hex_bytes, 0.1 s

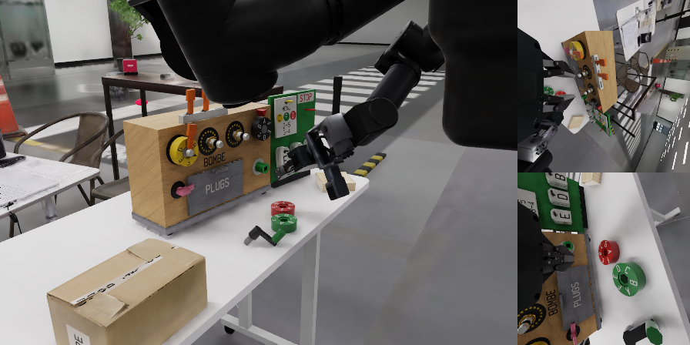R 58 378 1061, -60 60 53, -71 -9 -70, 0. L -49 130 918, -15 62 77, 89 -25 37, 36. Camera 500, 0 33 94, 100 0 0

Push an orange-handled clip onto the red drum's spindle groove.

7F6807805800800800FFF7FF804804800800800ACD
